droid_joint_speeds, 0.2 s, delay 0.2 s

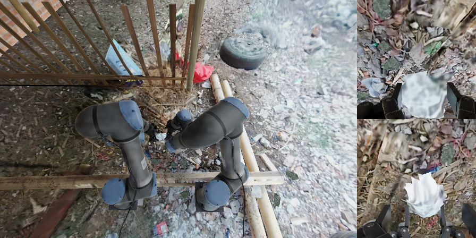R joints -51 -117 -131 -6 109 131, 421 34 348, -1 42 -91, -100 0 1, 87. L joints -77 -117 -137 -22 66 -77, 419 96 301, 0 -42 -91, 100 0 0, 59. Camera -81 -46 1445, 50 -1 -87, 2 -100 2

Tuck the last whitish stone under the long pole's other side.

[0.08, -0.28, 0.06, 0.24, -0.02, 0.08, 0.01, 0.00, 0.00, 0.00, 0.00, 0.00, 0.00, 0.80]
